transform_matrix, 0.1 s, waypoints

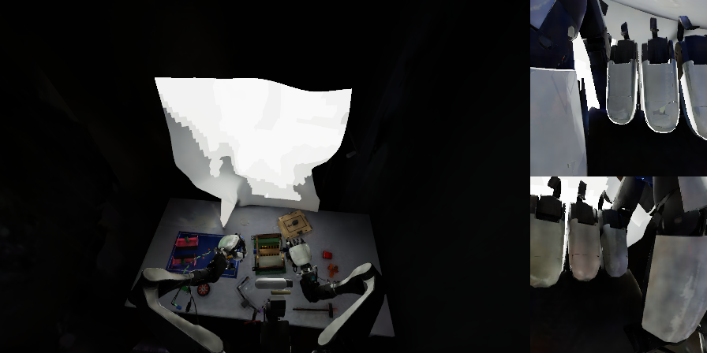R 424 -108 78, 39 78 -49, -78 -1 -63, 14, tips 44 92 67, 46 51 73, 26 76 6, 41 75 -7, 54 72 -21. L 426 97 71, 4 -94 -34, 100 4 0, 0, tips 46 -83 63, 44 -57 64, 25 -71 7, 30 -78 -18, 50 -69 -22. Camera -42 23 1209, 64 -3 -77, -3 -100 1
right matrix: 0.489 -0.780 0.391 0.424 -0.630 -0.006 0.777 -0.108 -0.603 -0.626 -0.494 0.078; gripper: 0.014; thumb: 0.044 0.092 0.067; index: 0.046 0.051 0.073; middle: 0.026 0.076 0.006; ring: 0.041 0.075 -0.007; little: 0.054 0.072 -0.021
left matrix: -0.012 0.999 0.040 0.426 0.336 0.041 -0.941 0.097 -0.942 0.002 -0.336 0.071; gripper: 0.000; thumb: 0.046 -0.083 0.063; index: 0.044 -0.057 0.064; middle: 0.025 -0.071 0.007; ring: 0.030 -0.078 -0.018; little: 0.050 -0.069 -0.022

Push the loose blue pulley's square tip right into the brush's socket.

right matrix: 0.483 -0.778 0.402 0.423 -0.640 0.000 0.769 -0.107 -0.598 -0.628 -0.498 0.077; gripper: 0.033; thumb: 0.044 0.095 0.068; index: 0.046 0.048 0.074
left matrix: -0.008 0.999 0.046 0.426 0.342 0.046 -0.939 0.098 -0.940 0.008 -0.342 0.070
